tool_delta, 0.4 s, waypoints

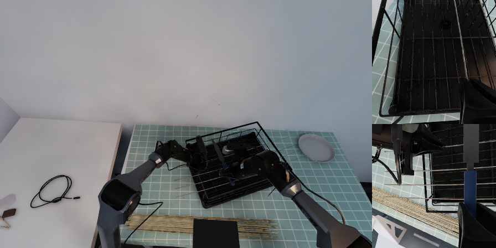R 168 697 320, -28 93 25, 95 22 24, 15. L 78 788 424, 65 74 15, 25 -2 -97, 2. Camera 925, 0 77 63, 100 0 0

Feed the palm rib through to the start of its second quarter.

R512481510500500500485 L532502466501514500498
